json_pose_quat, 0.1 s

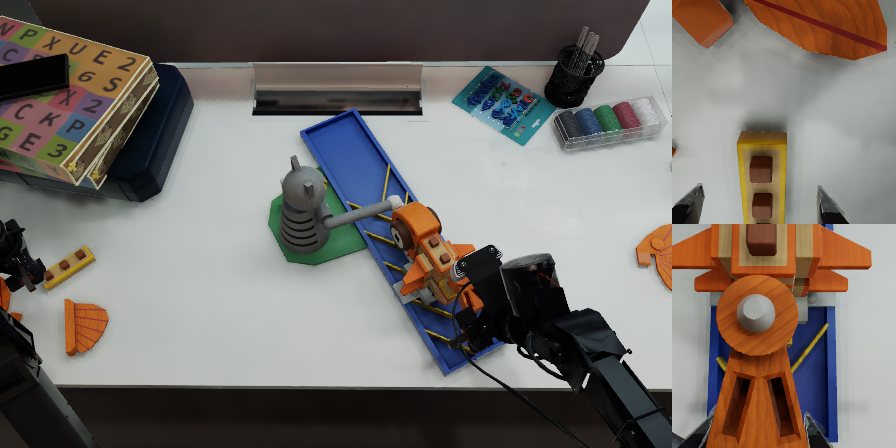R 283 -194 135, 46 23 -86, 46 -89 1, 41. L 387 541 60, 1 0 -100, 76 64 0, 53. Camera 5 1 938, 47 2 -88, 0 -100 -2
{"right": {"position": [0.283, -0.194, 0.135], "rotation": [0.060, -0.936, -0.229, -0.259], "gripper": 0.041}, "left": {"position": [0.387, 0.541, 0.060], "rotation": [0.003, 0.422, 0.907, 0.000], "gripper": 0.053}}

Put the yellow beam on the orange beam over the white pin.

{"right": {"position": [0.285, -0.193, 0.131], "rotation": [0.052, -0.937, -0.231, -0.255], "gripper": 0.000}, "left": {"position": [0.385, 0.539, 0.046], "gripper": 0.054}}
